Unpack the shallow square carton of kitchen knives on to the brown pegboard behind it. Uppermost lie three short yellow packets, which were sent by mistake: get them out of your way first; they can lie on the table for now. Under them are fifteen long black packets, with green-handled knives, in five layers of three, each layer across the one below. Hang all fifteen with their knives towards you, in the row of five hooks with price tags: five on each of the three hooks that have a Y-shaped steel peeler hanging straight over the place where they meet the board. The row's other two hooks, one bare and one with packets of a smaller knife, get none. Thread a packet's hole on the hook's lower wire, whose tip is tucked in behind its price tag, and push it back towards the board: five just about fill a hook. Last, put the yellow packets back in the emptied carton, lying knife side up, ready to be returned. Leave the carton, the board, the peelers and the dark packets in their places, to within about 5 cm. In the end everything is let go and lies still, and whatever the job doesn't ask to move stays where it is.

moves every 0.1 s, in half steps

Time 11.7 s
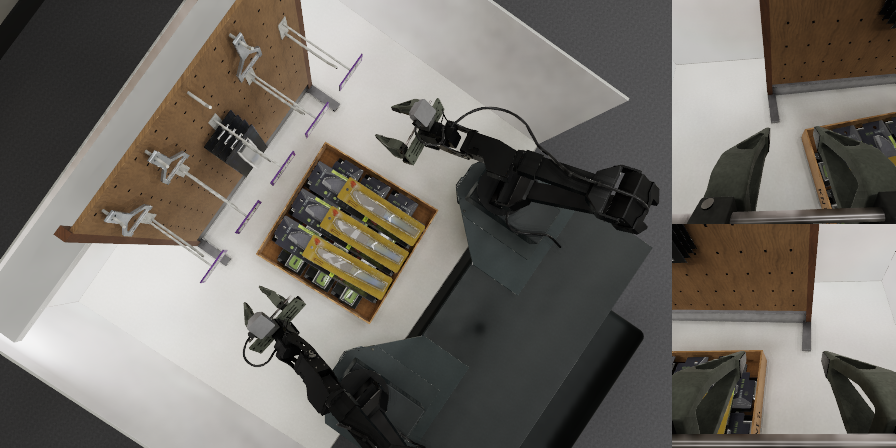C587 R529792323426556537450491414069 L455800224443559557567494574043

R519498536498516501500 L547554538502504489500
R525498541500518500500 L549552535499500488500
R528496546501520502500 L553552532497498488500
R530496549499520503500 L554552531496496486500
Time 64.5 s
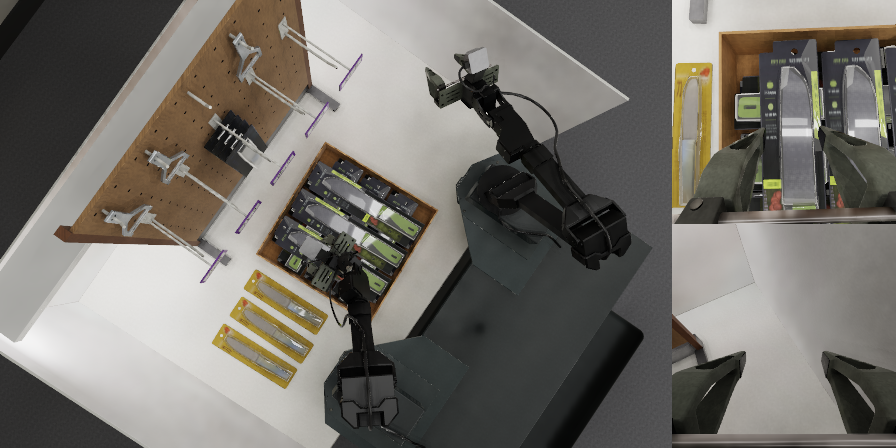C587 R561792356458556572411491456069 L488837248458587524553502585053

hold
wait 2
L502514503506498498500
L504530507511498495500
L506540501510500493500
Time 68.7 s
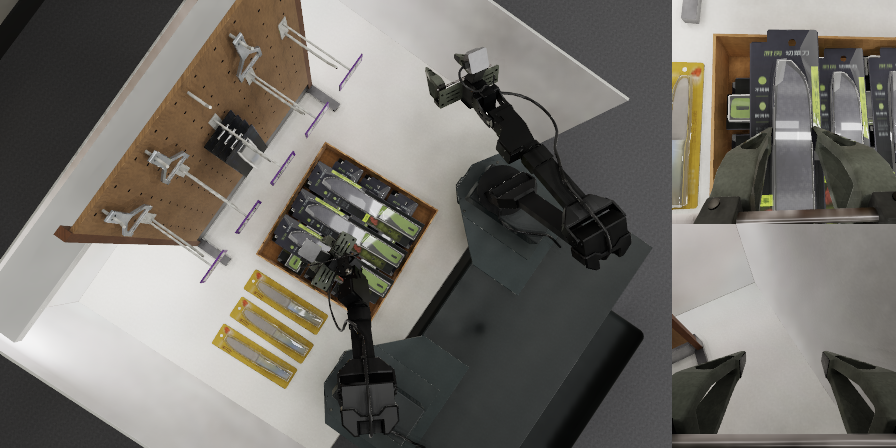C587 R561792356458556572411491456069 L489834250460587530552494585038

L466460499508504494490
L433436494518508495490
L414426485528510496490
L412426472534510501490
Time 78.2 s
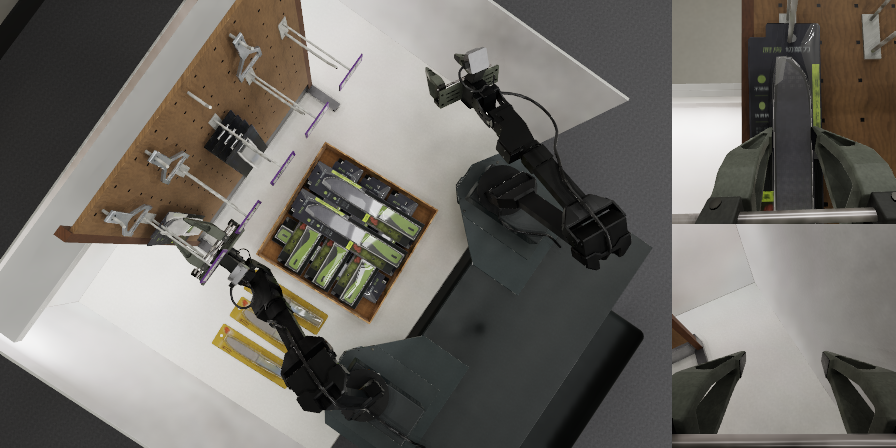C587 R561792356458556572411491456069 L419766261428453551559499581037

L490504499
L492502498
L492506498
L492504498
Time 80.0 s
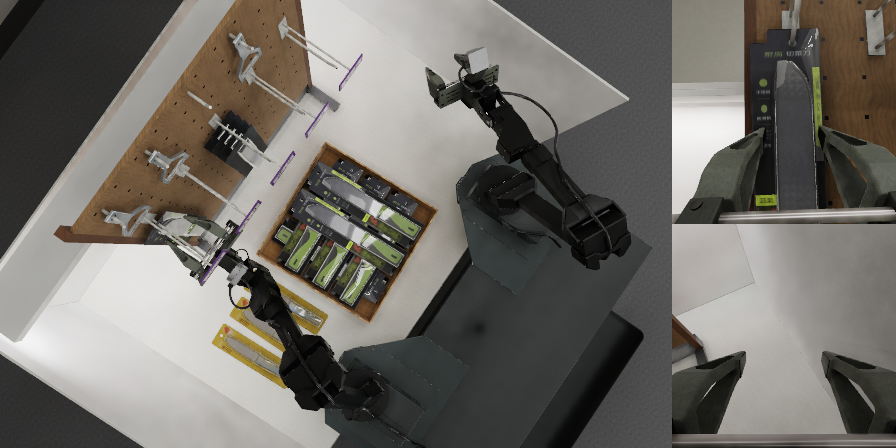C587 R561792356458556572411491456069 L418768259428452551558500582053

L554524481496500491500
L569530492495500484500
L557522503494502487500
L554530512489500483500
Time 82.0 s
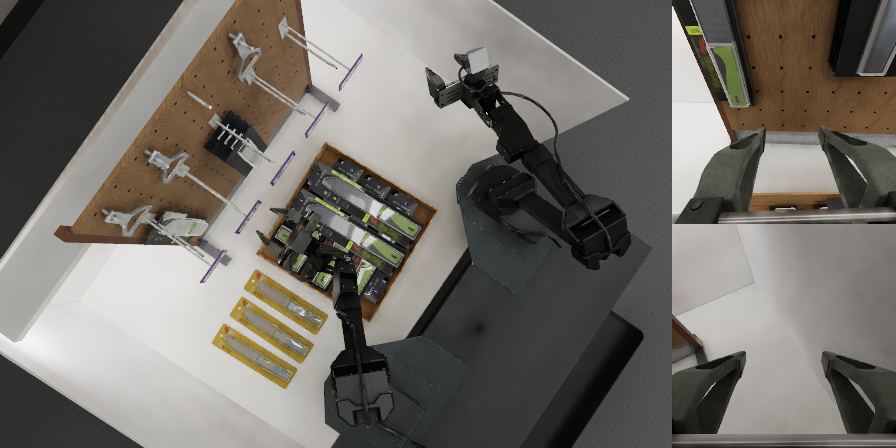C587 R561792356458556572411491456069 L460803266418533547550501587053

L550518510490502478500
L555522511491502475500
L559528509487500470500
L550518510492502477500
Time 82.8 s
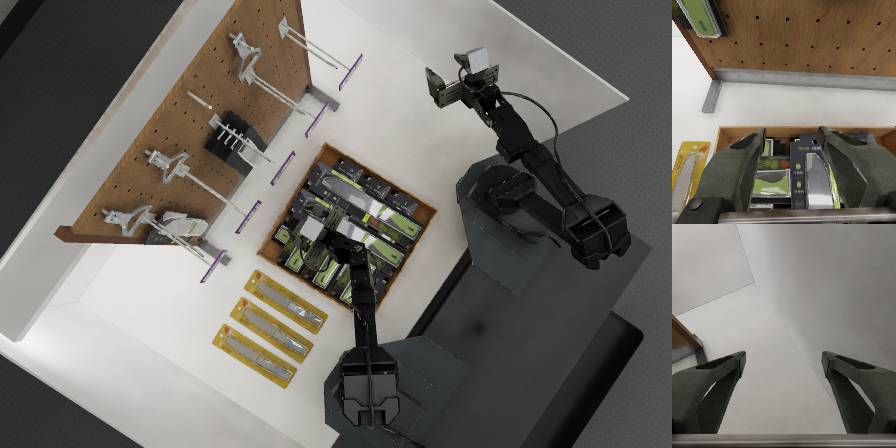C587 R561792356458556572411491456069 L477815268434564539550498587053

L565542507488504472500
L561542505490504473500
L563548504490506473500
L565550505490506473500
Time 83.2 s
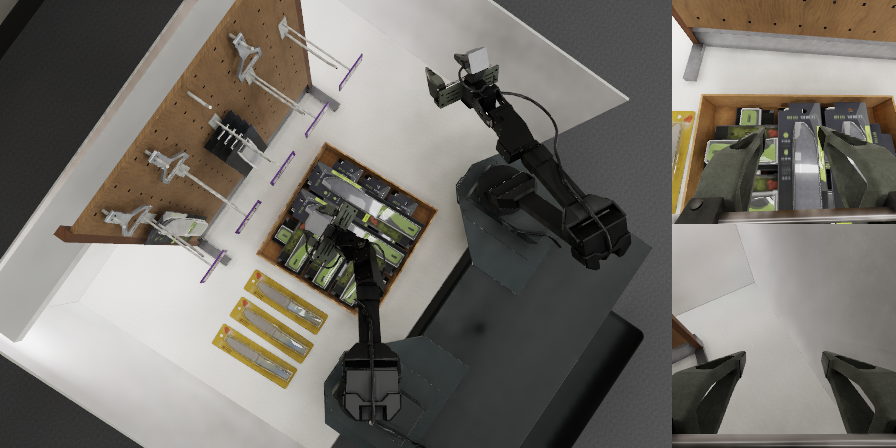C587 R561792356458556572411491456069 L487822267445576535550496586053

L563550504491506475500
L548536504493504483500
L538532503496504486500
L531530503496504491500
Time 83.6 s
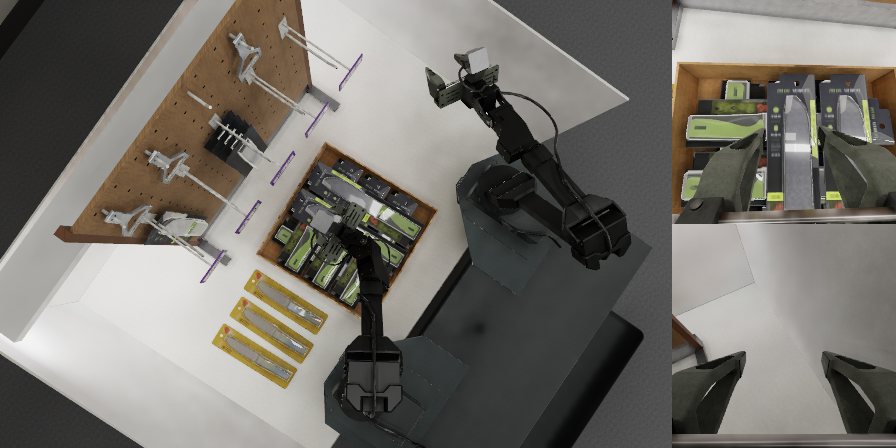C587 R561792356458556572411491456069 L494829267454583532550494586053

L528530503496504491500
L527526504497504492500
L524522503498504494500
L522518505499504496500
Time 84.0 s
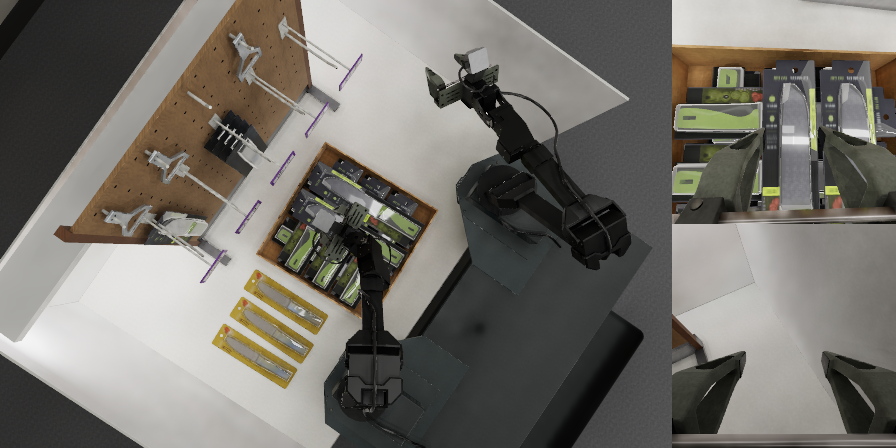C587 R561792356458556572411491456069 L496833267458585531550494586053

L521516503499504496500
L521516503499504496500
L518516502499504496500
L516514502
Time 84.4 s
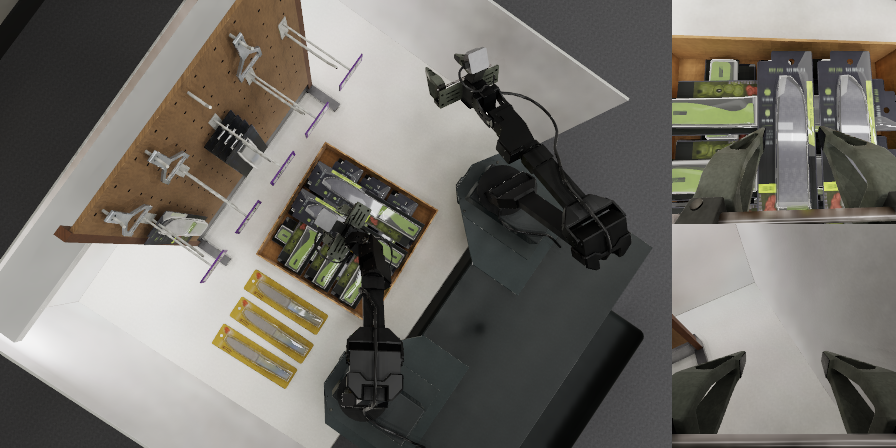C587 R561792356458556572411491456069 L498835267460586531551493586053

L514508500
L512504499
L510504501
L510504501
L509502499
L507502500
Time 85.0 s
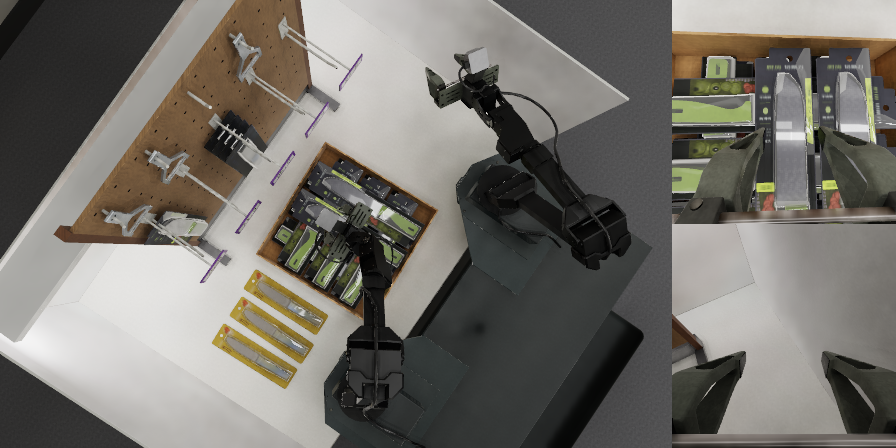C587 R561792356458556572411491456069 L499836268460586531551492585053

L504502499
hold
hold
hold
L501518497497498499500
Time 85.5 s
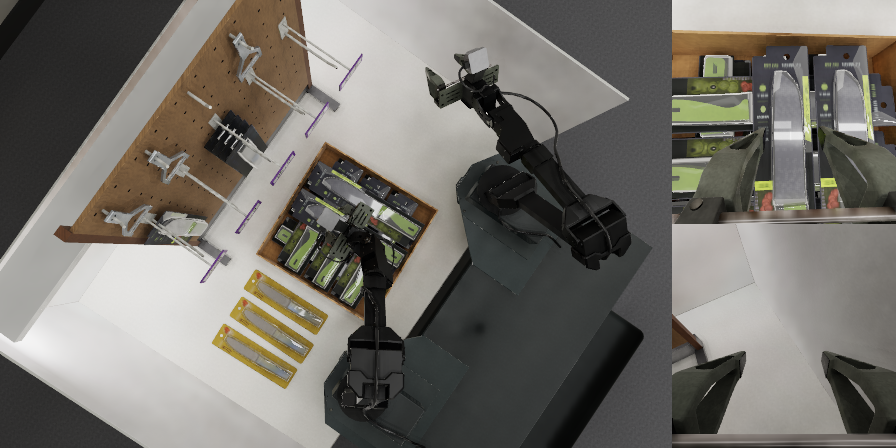C587 R561792356458556572411491456069 L500837268461586531552493585053

L503536498
L503544498
L504542499
L503536501
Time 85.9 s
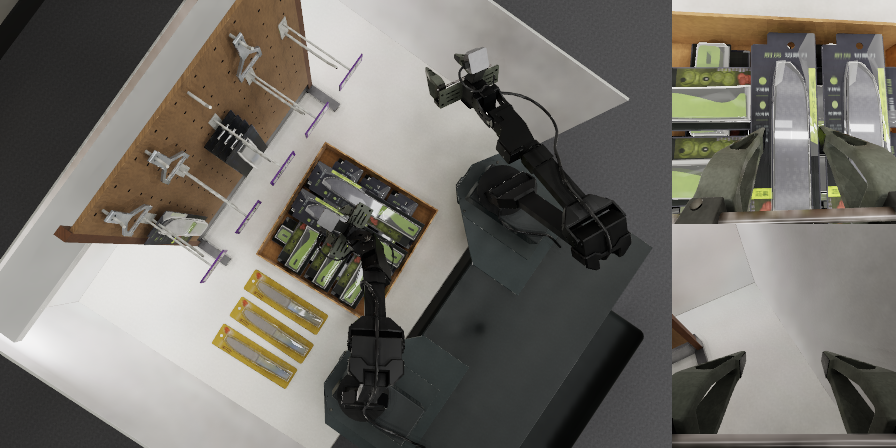C587 R561792356458556572411491456069 L500843268461587531550493586053

L503530501
L502518499
L502510499
L502510496
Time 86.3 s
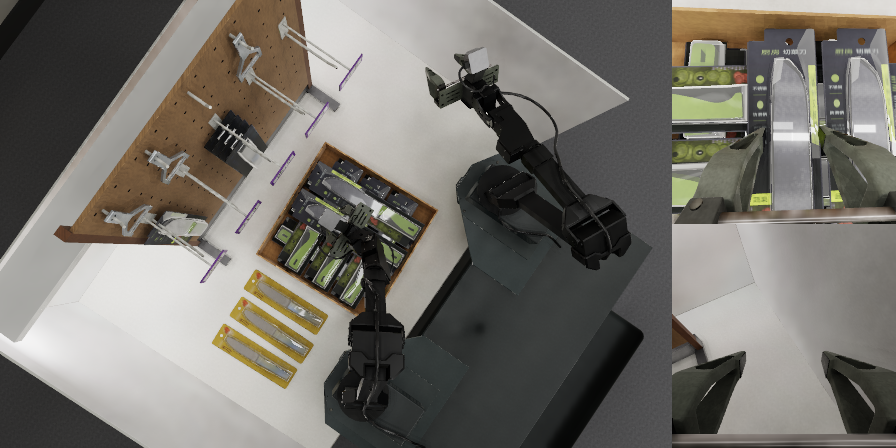C587 R561792356458556572411491456069 L500845268460586531552493585054

L502510496
L502510496
L502510496
L502508496
L503510498
L502510496499500498460
L502508496497500499460
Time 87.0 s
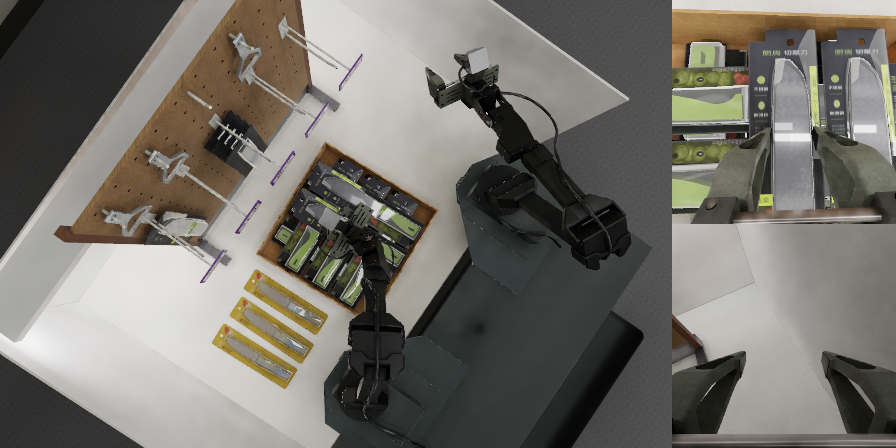C587 R561792356458556572411491456069 L500845268460586531552493585039

L504508495498498497460
L502508496498498497462
L504508495499498498462
L502508496499500498462
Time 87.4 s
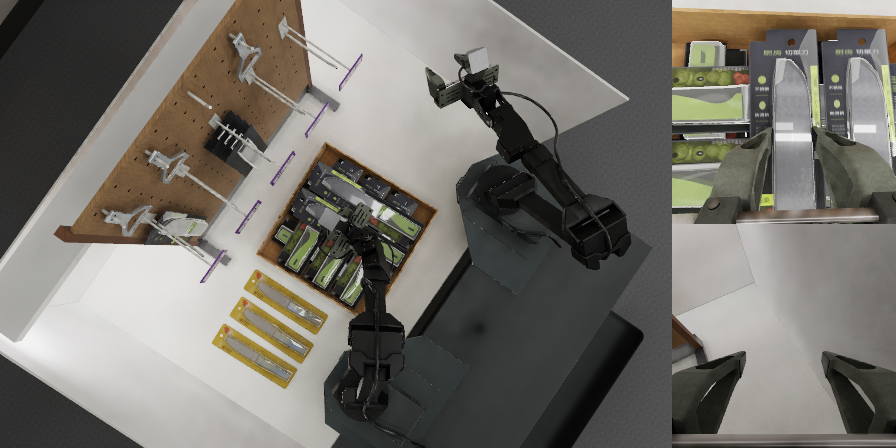C587 R561792356458556572411491456069 L500845268460586531552493585038

L502490496
L502470496
L502442496
L500414500
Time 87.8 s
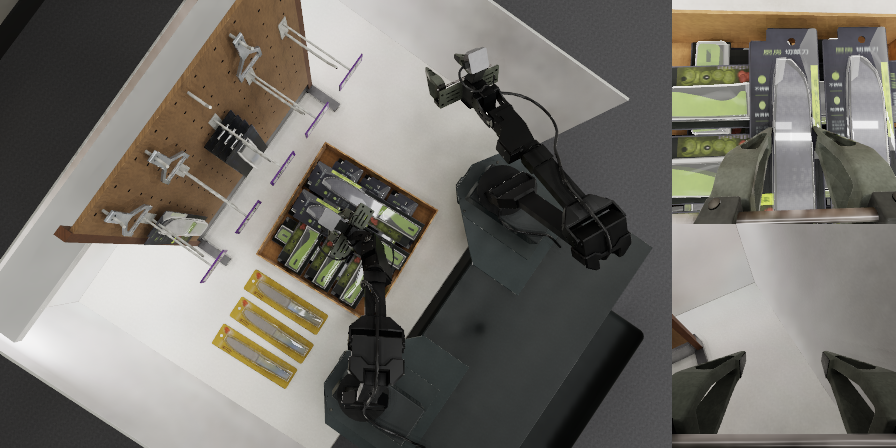C587 R561792356458556572411491456069 L501842267461587529552495585038

L499428506
L500456507
L499474510
L501476512
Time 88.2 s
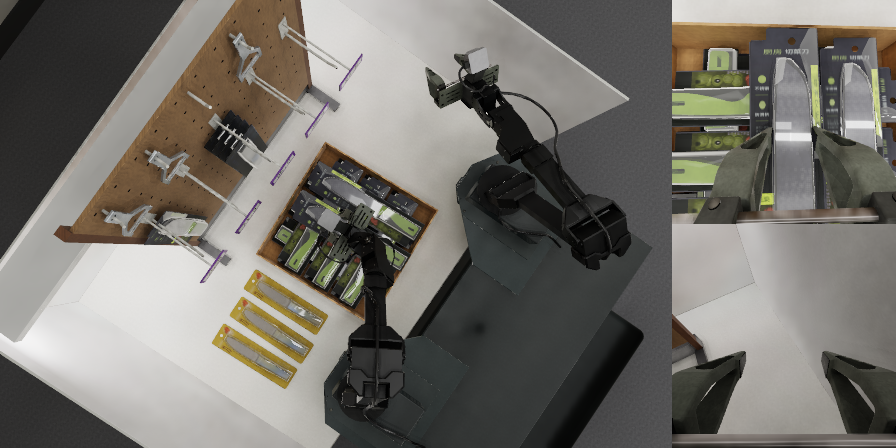C587 R561792356458556572411491456069 L501837266461588528551495586038

L501478512
L499476513
L501480512
L501490504
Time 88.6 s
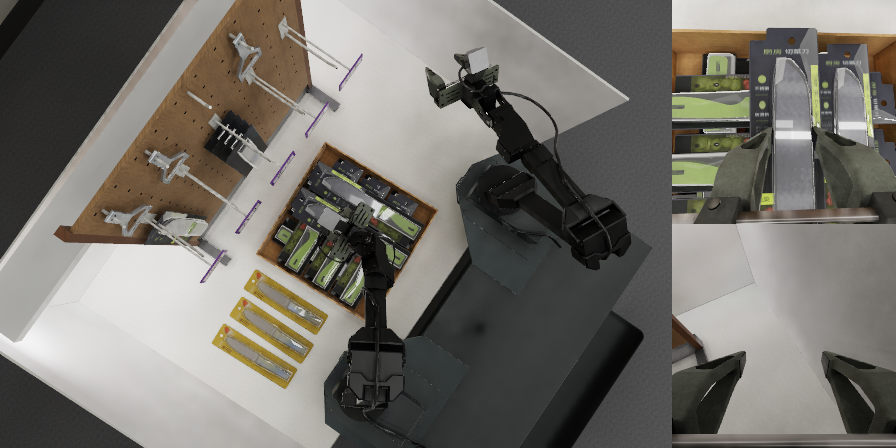C587 R561792356458556572411491456069 L501835267461587530551494586038

L499494503
hold
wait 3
L487478499499500510490
L473456496500500519490
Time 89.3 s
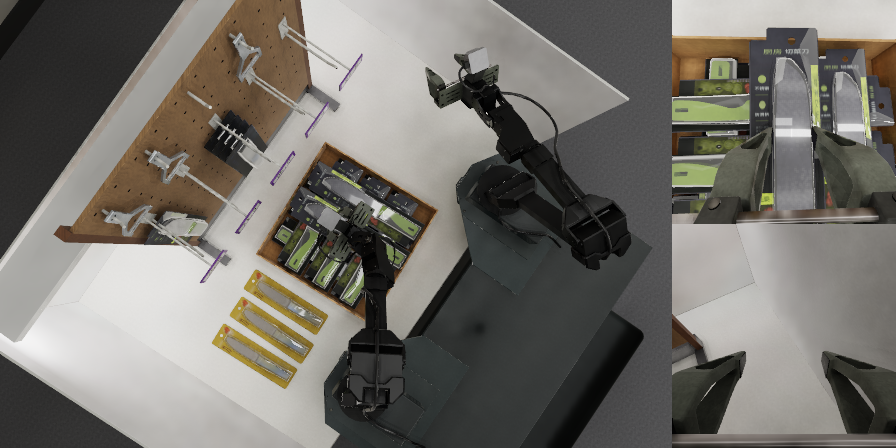C587 R561792356458556572411491456069 L499832267458586530552495585038

L459436496502502532490
L452428496505504540490
L447422496510504544490
L448424494513504544490
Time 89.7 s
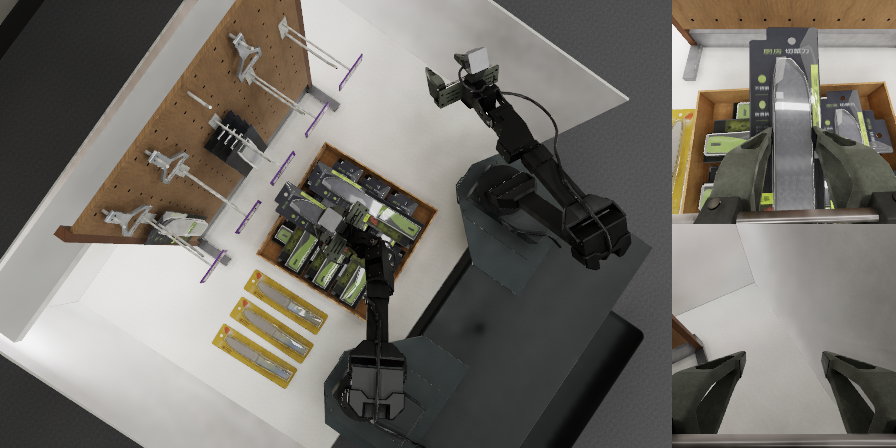C587 R561792356458556572411491456069 L491819268440572536554502584038

L453424490517504544490
L455424489519504543490
L460426486520504542490
L463428484522504541490
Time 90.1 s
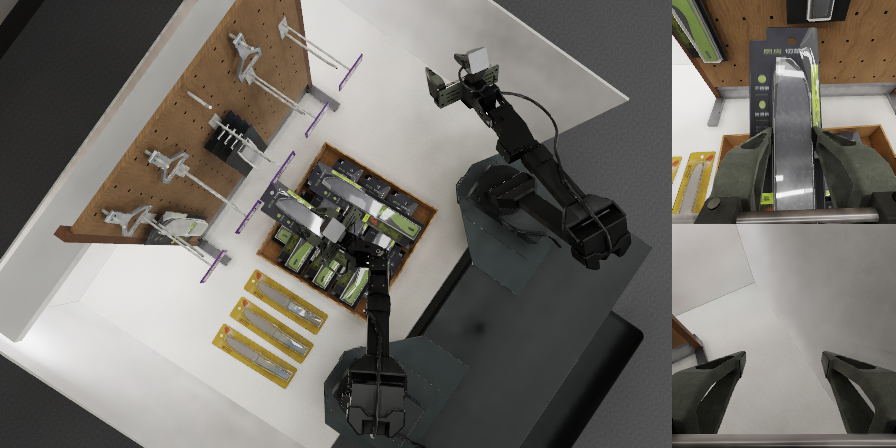C587 R561792356458556572411491456069 L483804267426550545554504584038

L464436478525504541490
L466442477525504541490
L464450471525502541490
L461456466524500539490
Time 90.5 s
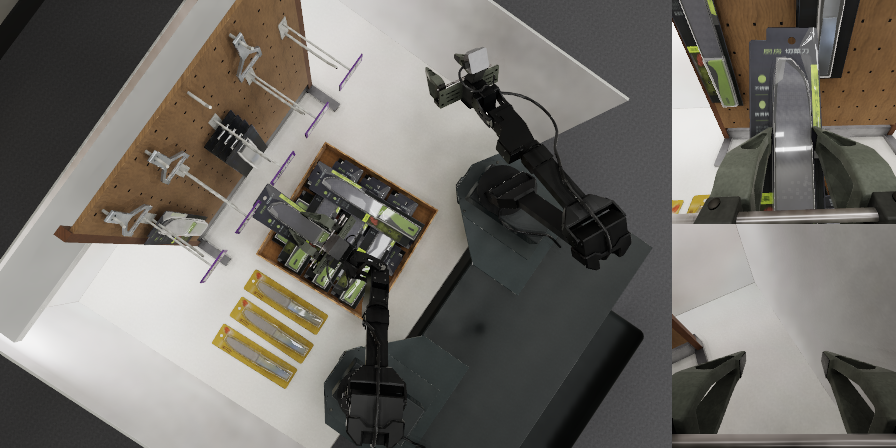C587 R561792356458556572411491456069 L477793265419523554555501583038

L457464464524498539490
L457466464525498541490
L461472470523502542490
L467478476519504540490
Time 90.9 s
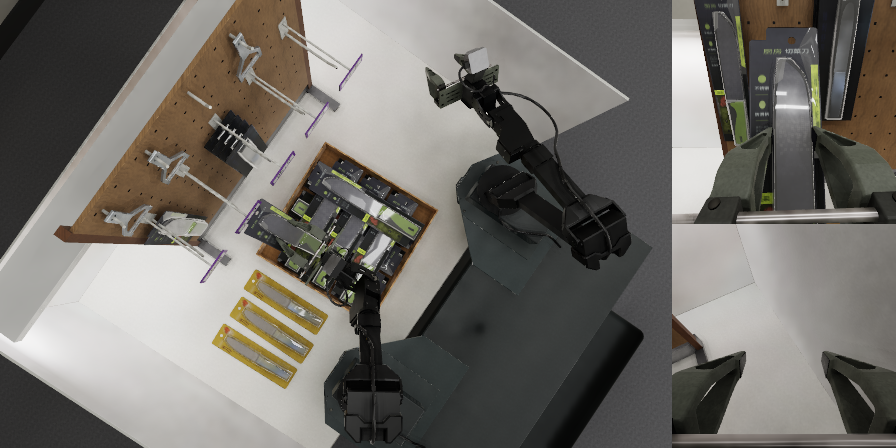C587 R561792356458556572411491456069 L471783260417493555556498583038

L474478486517504537490
L477476491516506535490
L475472502512504528490
L471466510508502523490
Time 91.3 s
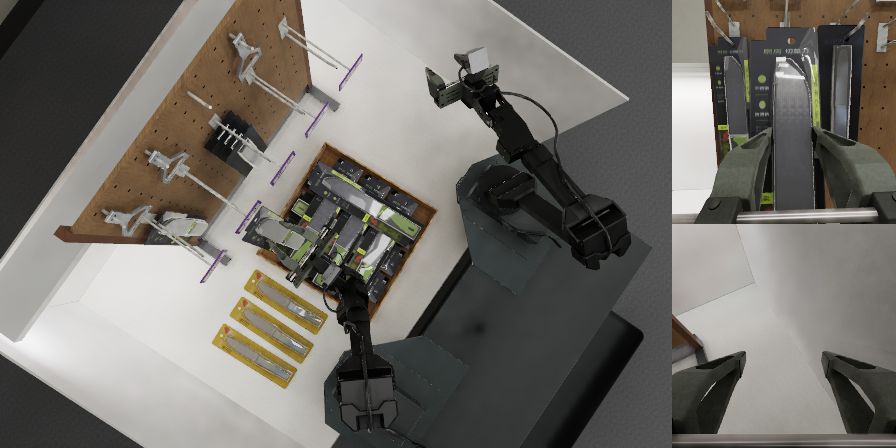C587 R561792356458556572411491456069 L466775260422470556559499581038

L468462517508500519490
L468458521509500518490
L475464517505498516490
L481468510502498511490
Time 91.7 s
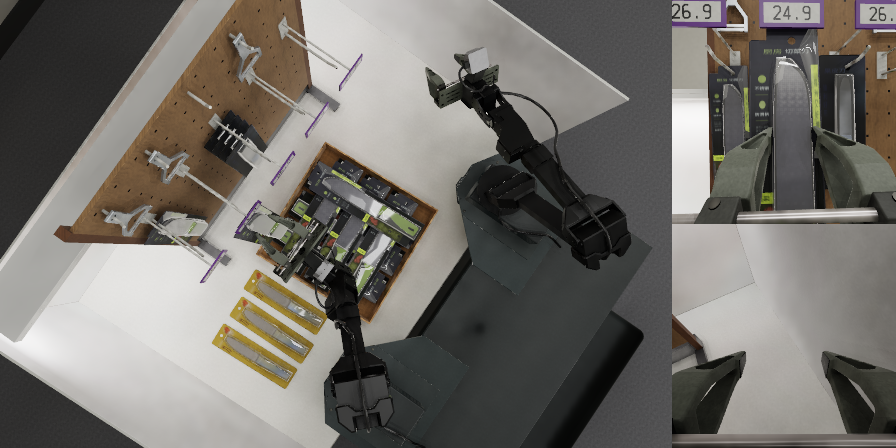C587 R561792356458556572411491456069 L462766263426459554559499581038

L484484508
L486490507
L486496504
L486502504
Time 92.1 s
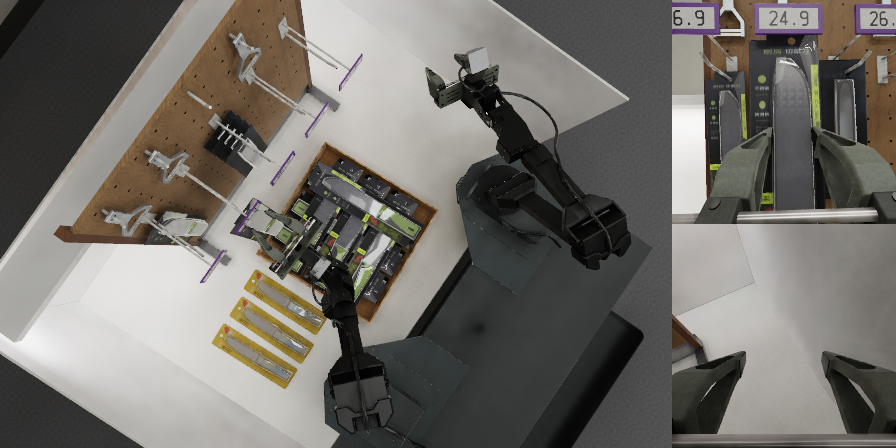C587 R561792356458556572411491456069 L461764264427458554559500580038

L487504502
L490506499
L493508500
L496508501
L493508500
L493508500
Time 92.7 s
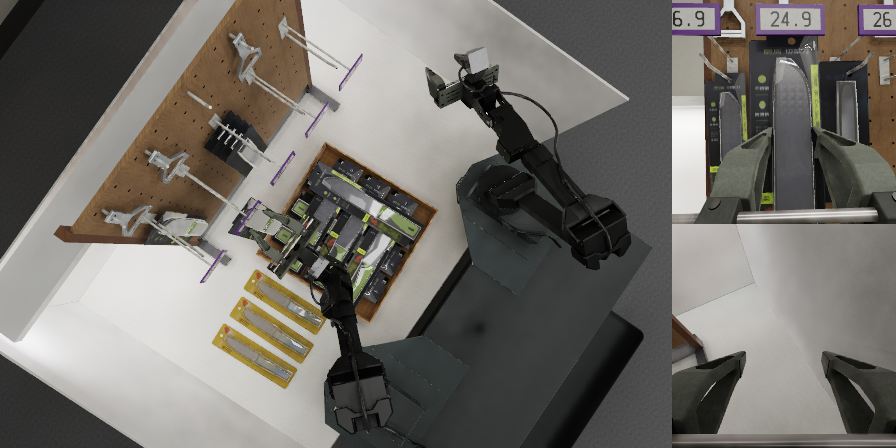C587 R561792356458556572411491456069 L460763264427458554559500581038

L494508499
L497508499
L498508501
L498508501
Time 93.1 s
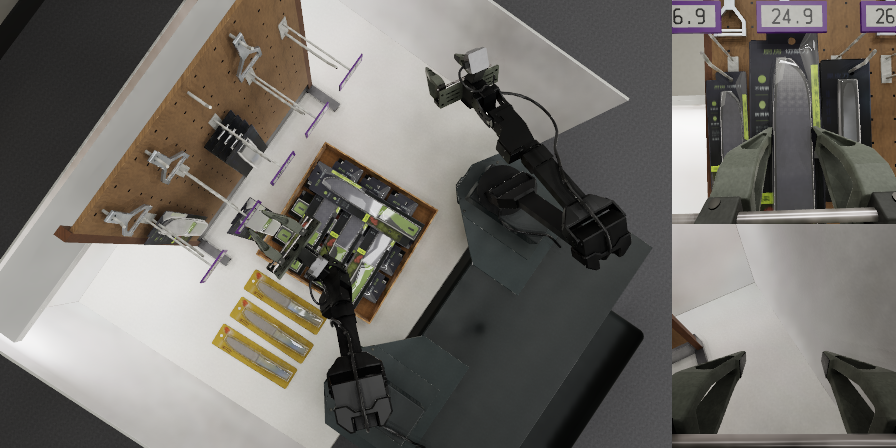C587 R561792356458556572411491456069 L459764264427458554559500581038

L500504500
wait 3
L500504500
L499508498499498498490
L495506503
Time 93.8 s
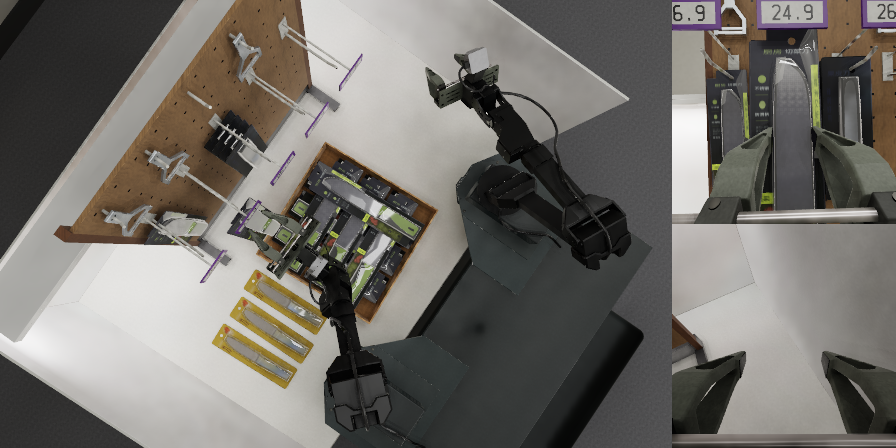C587 R561792356458556572411491456069 L459765264426459553558500581038

L493504504
L491500508
L488498508
L487502509
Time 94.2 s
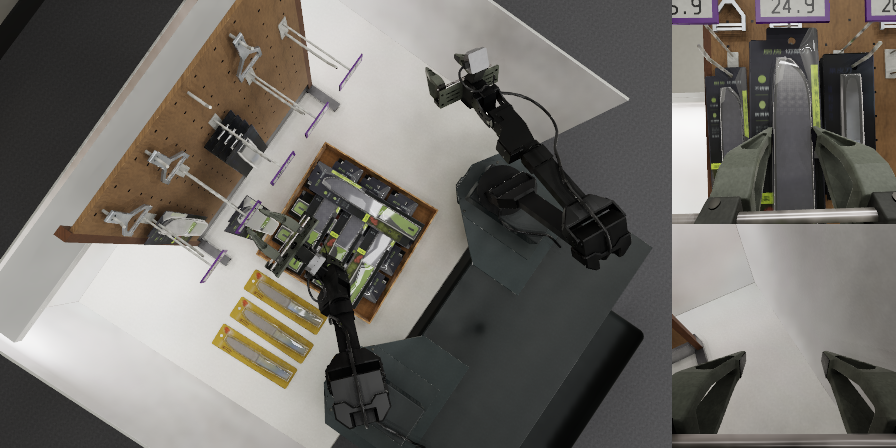C587 R561792356458556572411491456069 L458765265426459553558500582038

L485504510
L482506512
L479506512
L477506515
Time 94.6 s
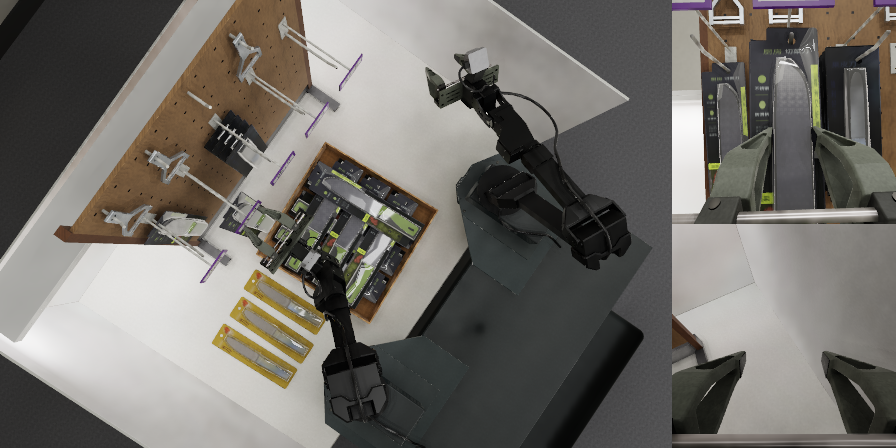C587 R561792356458556572411491456069 L455767267426459553558501582038

L473506518
L460504526504500502490
L450502533
L443498538503500505490
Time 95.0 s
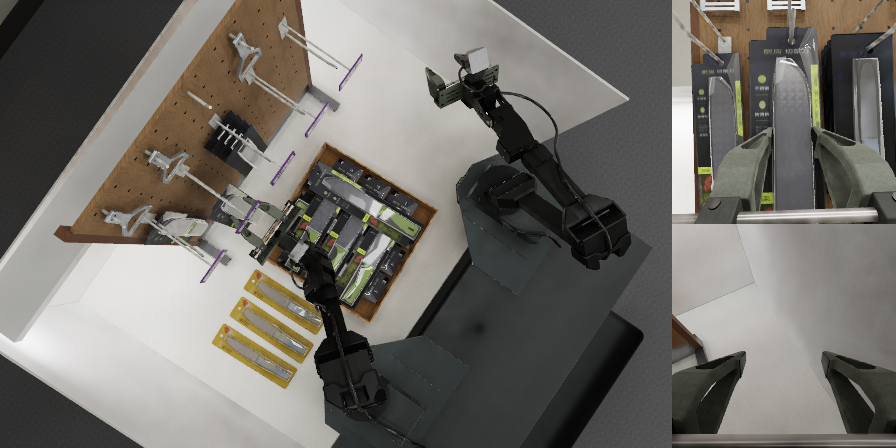C587 R561792356458556572411491456069 L448768272426458552558501582038

L443498538503500505490
L462496525
L465496523
L468496524504500502490
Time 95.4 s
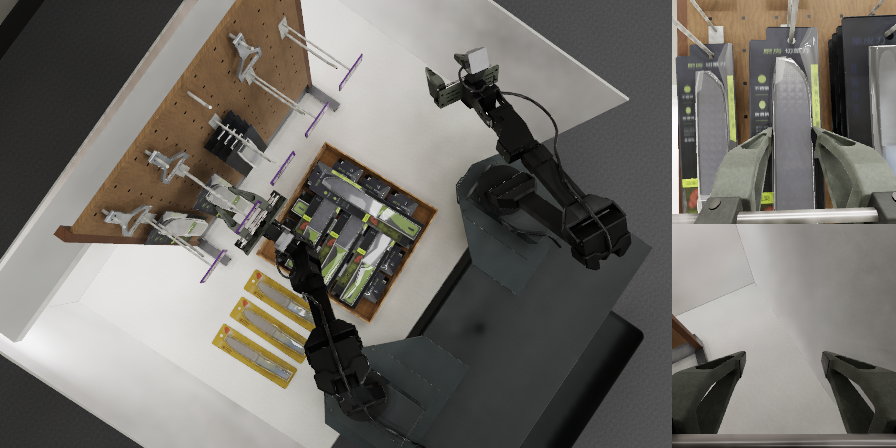C587 R561792356458556572411491456069 L441768277427455552558501582038

L468496521
L472498519
L477498515
L480498513
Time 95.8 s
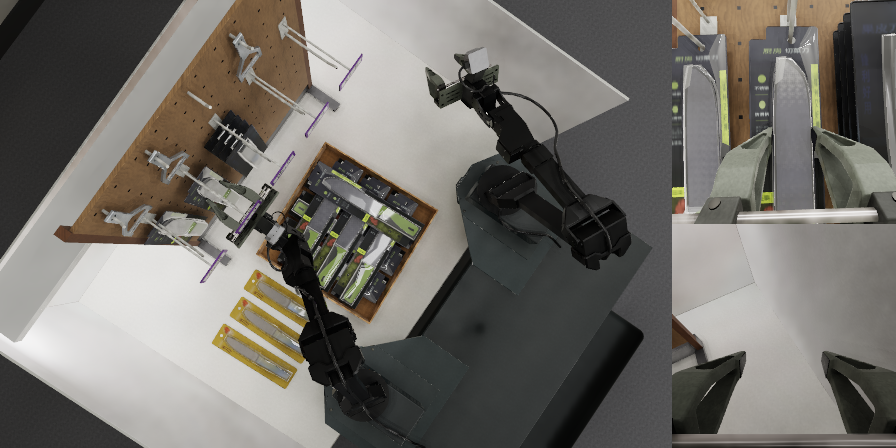C587 R561792356458556572411491456069 L436768280427454551557501582038

L482498509503500501490
L484498508
L484496508
L486496507
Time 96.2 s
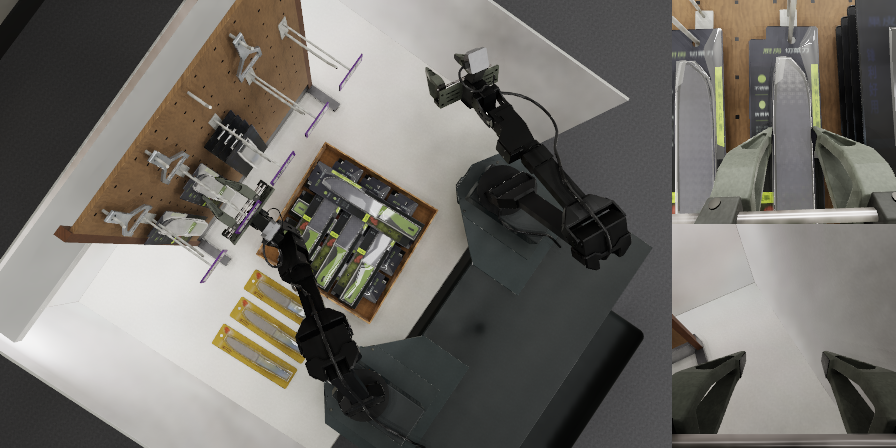C587 R561792356458556572411491456069 L434768282428453551557500582038

L486496504
L488496503
L491496501
L494496499
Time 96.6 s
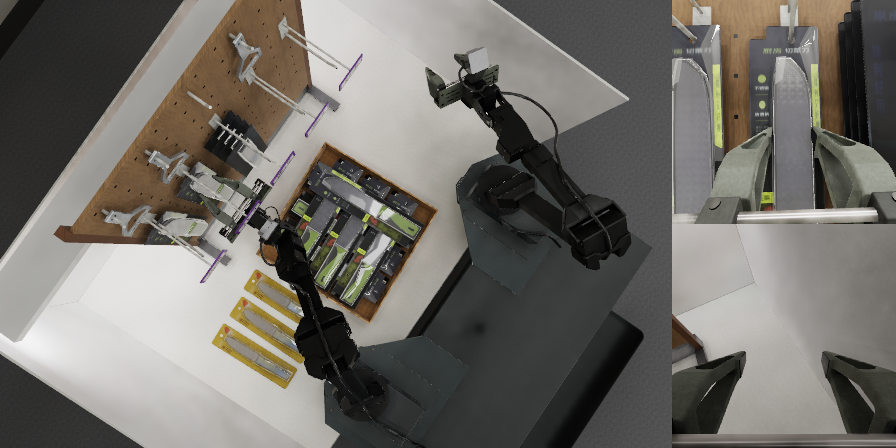C587 R561792356458556572411491456069 L433768283428453551557500582038

hold
L496496498
L497496499
hold
hold
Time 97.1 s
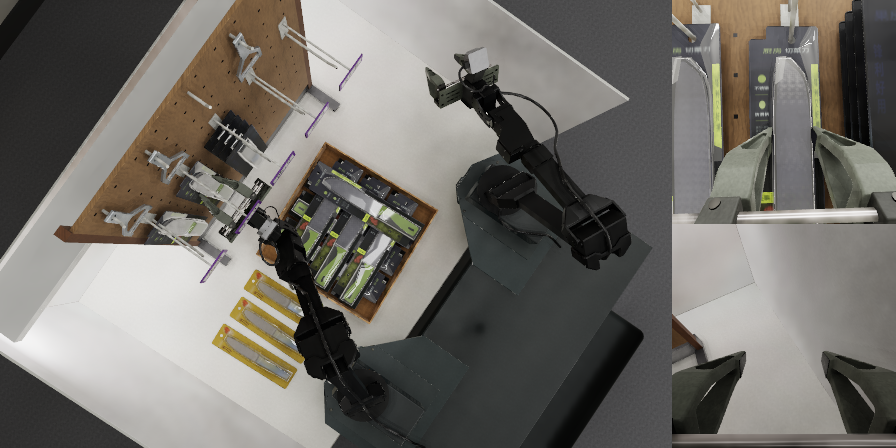C587 R561792356458556572411491456069 L433768283428453551558500582038

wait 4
L500498500501500502517
L500498500501500502517
L499498498500500500514
L504500502
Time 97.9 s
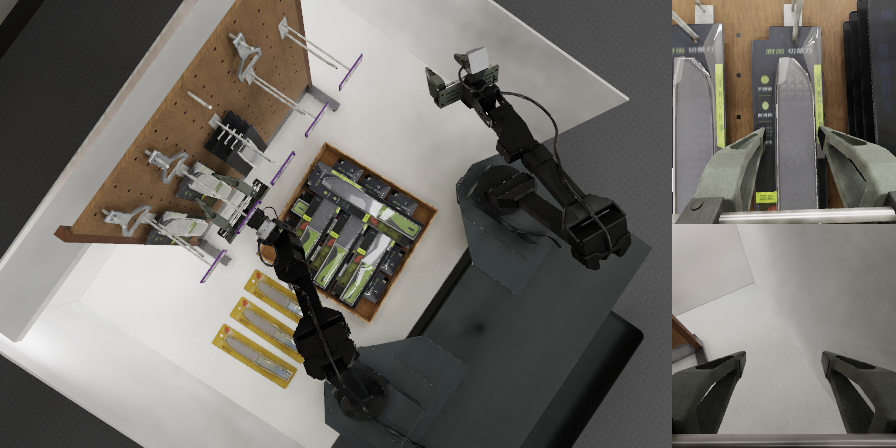C587 R561792356458556572411491456069 L432768283427453550557500582053

L505500504
L504500502
L504500502
L522502490
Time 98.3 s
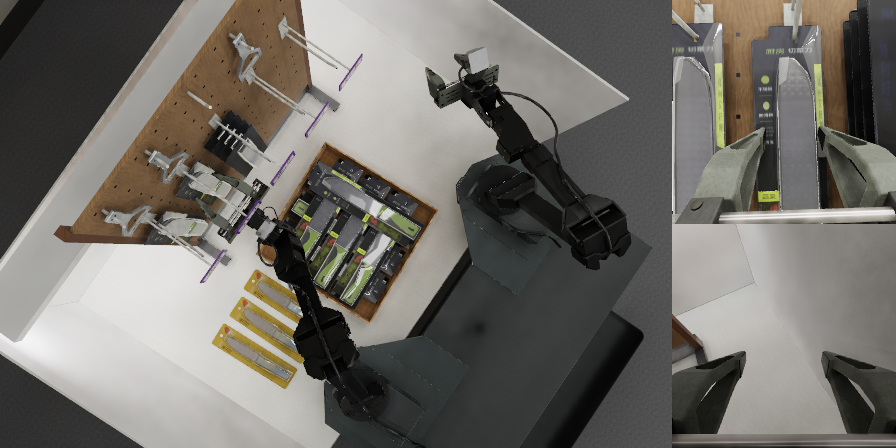C587 R561792356458556572411491456069 L432768282427453550557500582053

L539504479
L556520480496500493500
L569530488493500486500
L552524495495500489500
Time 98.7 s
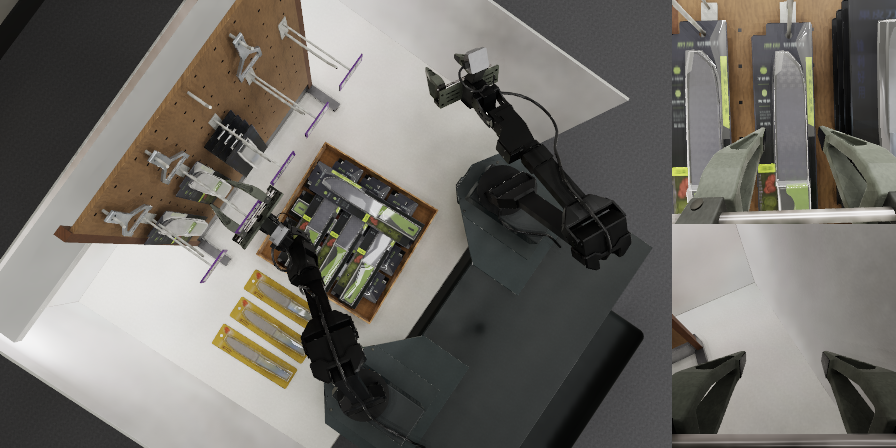C587 R561792356458556572411491456069 L440773280425458552557499582053

L547532502489500483500
L548544507483496478500
L546540508485498477500
L555542514483500475500
